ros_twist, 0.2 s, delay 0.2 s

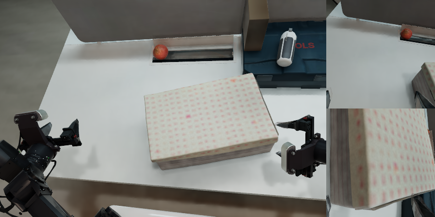R 276 -188 180, 45 71 -54, 71 9 70, 87. L 231 410 330, 90 7 -43, 12 -99 9, 84. Camera -4 -14 879, 46 22 -86, 12 -97 -19

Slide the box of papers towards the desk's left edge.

right_twist: {linear: {x: 0.087, y: -0.066, z: -0.025}, angular: {x: -0.05, y: 0.44, z: 0.02}}
right_gripper: {position: 0.087}
left_twist: {linear: {x: 0.000, y: 0.000, z: 0.000}, angular: {x: 0.00, y: 0.00, z: 0.00}}
left_gripper: {position: 0.085}
